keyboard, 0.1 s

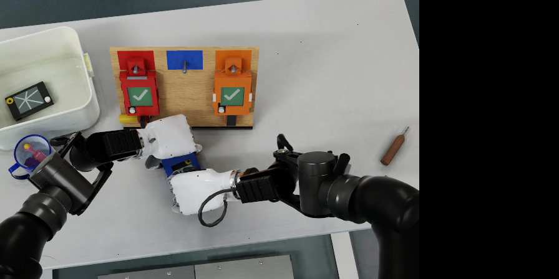R -30 1101 288, 0 100 1, -92 0 -40, 57, tips -67 111 178, -73 185 191, -67 123 143, -86 121 132, -107 126 124. L -69 1104 371, 7 99 -15, 92 -1 40, 69, tips 29 97 190, 30 197 197, 40 128 150, 61 130 141, 81 136 135. Camera 1117, 0 94 35, 100 0 0

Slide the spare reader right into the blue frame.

R> a1 w2 x17 L> a1 w1 x18
